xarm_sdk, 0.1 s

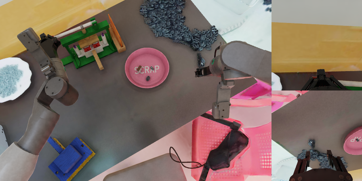R 389 -332 132, 27 -8 -96, 25 97 -1, 39. L 683 142 188, 97 12 -23, 15 -98 14, 0. Camera 168 -52 855, 32 -5 -95, -32 -95 -6
right.set_servo_cartesian([388.6, -331.9, 132.0, -179.3, 16.5, 165.8])
right.set_gripper_position(461)
left.set_servo_cartesian([683.4, 142.0, 188.2, 148.9, -74.5, 39.1])
left.set_gripper_position(0)

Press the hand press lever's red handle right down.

right.set_servo_cartesian([388.6, -331.9, 132.0, -179.3, 16.6, 165.8])
right.set_gripper_position(467)
left.set_servo_cartesian([680.6, 139.7, 169.7, 151.6, -73.9, 36.4])
